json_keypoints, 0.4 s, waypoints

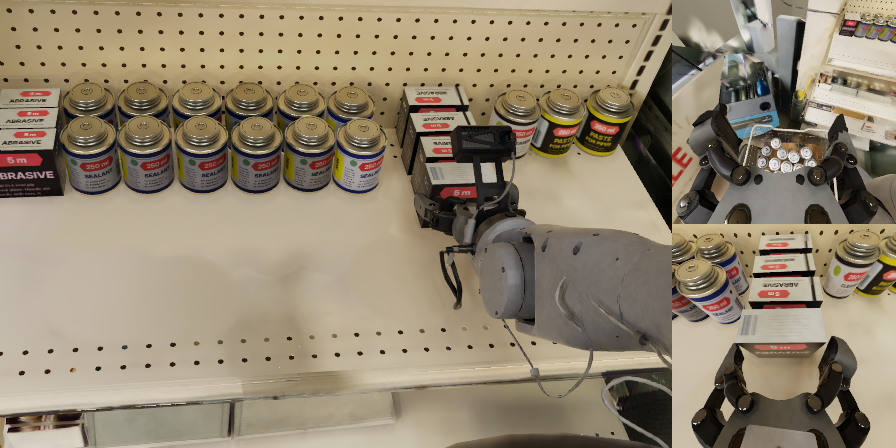R 404 -555 45, 67 -62 -41, -69 -73 -1, 110. L 360 444 180, 88 -38 -27, -40 -92 0, 121. Camera 145 136 706, 38 -59 -72, -78 -62 9
{"right": {"points": [323.7, -479.8, 94.0, 448.3, -507.5, 46.1, 359.3, -601.7, 44.2]}, "left": {"points": [253.7, 489.6, 213.1, 331.9, 379.3, 180.6, 387.5, 508.5, 180.2]}}

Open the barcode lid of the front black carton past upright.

{"right": {"points": [329.1, -485.0, 127.9, 436.6, -526.1, 72.1, 375.4, -590.1, 71.6]}}
